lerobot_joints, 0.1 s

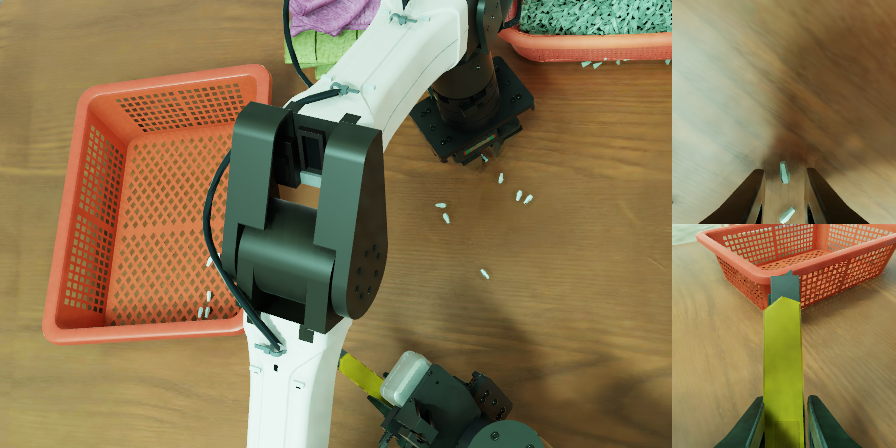R joints 73 116 37 64 10 3, 172 190 79, 46 85 -26, 88 -48 0, 20. L joints -15 137 111 -65 1 -50, 440 138 16, -3 -1 -100, 58 -81 -1, 19. Camera -1 -2 852, 38 30 -88, 14 -95 -27
{"right_j1.pos": 73.0, "right_j2.pos": 115.6, "right_j3.pos": 36.6, "right_j4.pos": 64.1, "right_j5.pos": 10.4, "right_j6.pos": 2.7, "right_grip.pos": 22, "left_j1.pos": -15.1, "left_j2.pos": 136.9, "left_j3.pos": 110.8, "left_j4.pos": -64.9, "left_j5.pos": 0.9, "left_j6.pos": -49.8, "left_grip.pos": 21}

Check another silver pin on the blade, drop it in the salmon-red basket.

{"right_j1.pos": 73.0, "right_j2.pos": 115.6, "right_j3.pos": 36.6, "right_j4.pos": 64.1, "right_j5.pos": 10.4, "right_j6.pos": 2.7, "right_grip.pos": 0, "left_j1.pos": -14.9, "left_j2.pos": 137.3, "left_j3.pos": 110.0, "left_j4.pos": -63.9, "left_j5.pos": 0.4, "left_j6.pos": -50.1, "left_grip.pos": 22}
